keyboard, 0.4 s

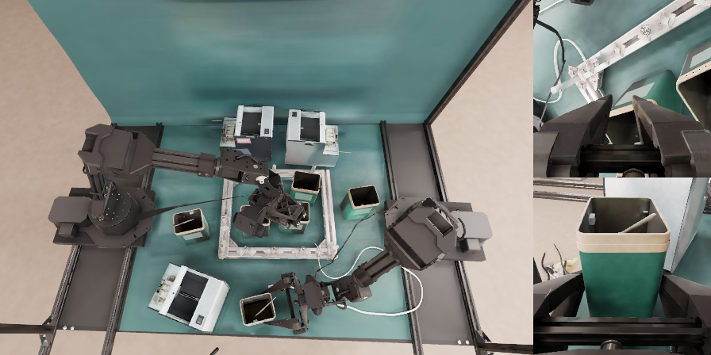R 4 908 61, -98 10 -20, -20 0 98, 63. L 55 820 268, 27 92 -28, -77 39 51, 18. Camera 979, 1 89 45, 100 -1 0

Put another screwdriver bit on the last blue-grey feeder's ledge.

R> x11 L> r2 s47 k2 e13 j1
